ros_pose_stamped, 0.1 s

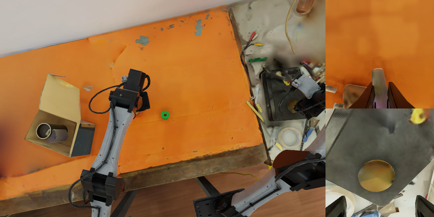R 311 -603 109, 5 -6 -100, 49 -87 7, 69. L 463 -4 39, 9 -3 -100, -3 -100 3, 15. Camera 307 -84 890, 13 -1 -99, -23 -97 -2
right_pose: {position: {x: 0.3110, y: -0.6031, z: 0.1093}, orientation: {x: 0.966, y: 0.255, z: 0.015, w: 0.033}}
right_gripper: {position: 0.0692}
left_pose: {position: {x: 0.4632, y: -0.0041, z: 0.0387}, orientation: {x: 0.999, y: -0.014, z: 0.045, w: 0.017}}
left_gripper: {position: 0.0147}

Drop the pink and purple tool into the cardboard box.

right_pose: {position: {x: 0.3111, y: -0.6032, z: 0.1093}, orientation: {x: 0.966, y: 0.255, z: 0.015, w: 0.034}}
right_gripper: {position: 0.0697}
left_pose: {position: {x: 0.4645, y: -0.0038, z: 0.0730}, orientation: {x: 0.997, y: -0.011, z: 0.066, w: 0.026}}
left_gripper: {position: 0.0000}
